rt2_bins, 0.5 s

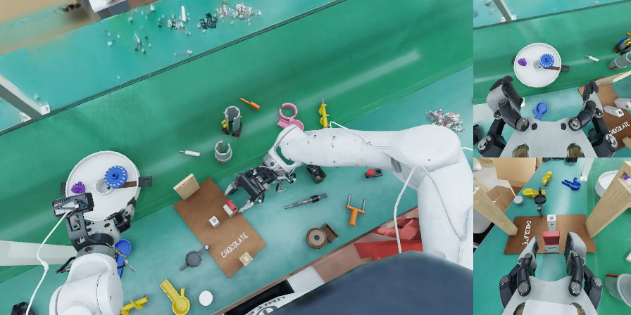R 349 -51 91, -23 91 -35, 97 24 -2, 53. L 458 242 212, 81 -13 -57, -17 -99 -2, 120. Camera 216 4 910, 29 -14 -95, -44 -90 0

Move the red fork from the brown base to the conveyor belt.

0 128 128 128 128 128 128 255 128 128 128 128 128 128 0
